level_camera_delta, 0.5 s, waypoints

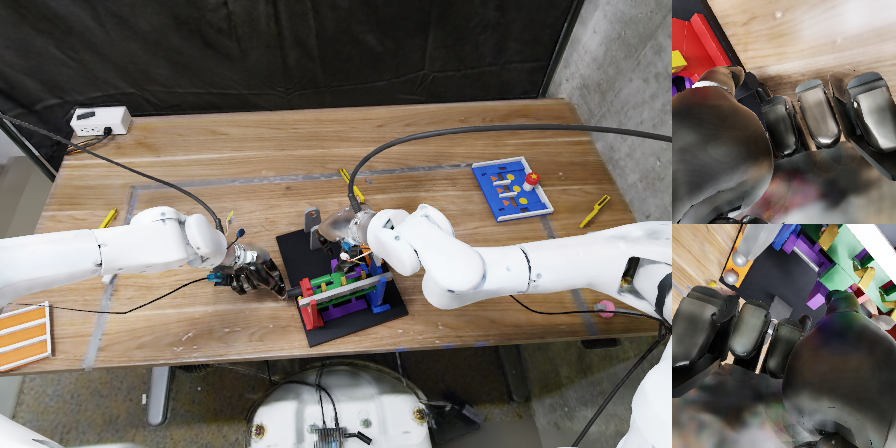R -2 737 405, -4 99 -10, 34 -8 -94, 28, tips -18 -147 239, -17 -183 240, 3 -143 142, 23 -147 143, 40 -148 124. L -109 839 377, 52 68 -52, -30 72 63, 15, tips -40 154 229, -41 179 230, -19 151 138, 1 153 133, 18 163 120. Camera 875, 0 83 55, 100 0 0

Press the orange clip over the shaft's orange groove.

R513461526501500496502t500500500i500501500m500500500 L500498505501500500485t500499500i500500500m500500500
